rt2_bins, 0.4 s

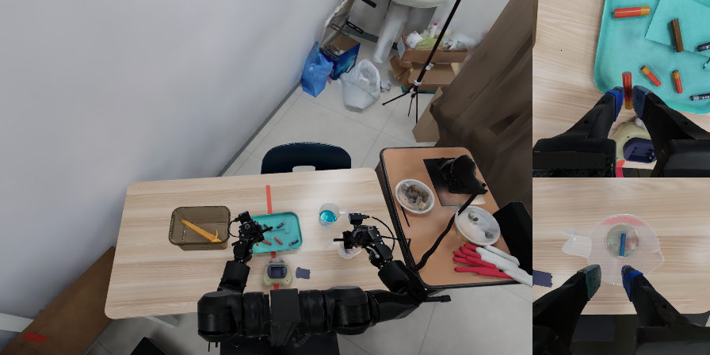R 284 -296 126, 23 1 -97, -1 -100 -1, 21. L 330 73 73, 20 -7 -98, 32 -94 13, 9. Camera -109 45 1244, 53 -2 -85, -4 -100 0

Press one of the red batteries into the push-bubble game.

0 116 163 128 134 109 182 196 115 120 130 133 127 71 255
